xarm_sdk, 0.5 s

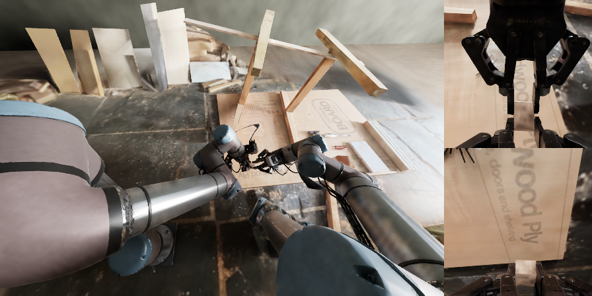R 334 -197 137, 5 64 -77, -100 9 1, 27. L 337 -162 138, -5 -50 -87, -100 10 1, 27. Camera 71 16 771, 51 -5 -86, -5 -100 3
right.set_servo_cartesian([333.7, -197.4, 136.6, 179.5, 39.8, -95.3])
right.set_gripper_position(266)
left.set_servo_cartesian([336.9, -162.1, 138.4, 179.6, -29.9, -95.3])
left.set_gripper_position(266)

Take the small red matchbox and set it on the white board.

right.set_servo_cartesian([332.4, -210.1, 137.2, 179.8, 40.3, -96.3])
right.set_gripper_position(2)
left.set_servo_cartesian([339.2, -139.4, 158.5, 179.8, -30.1, -95.0])
left.set_gripper_position(506)
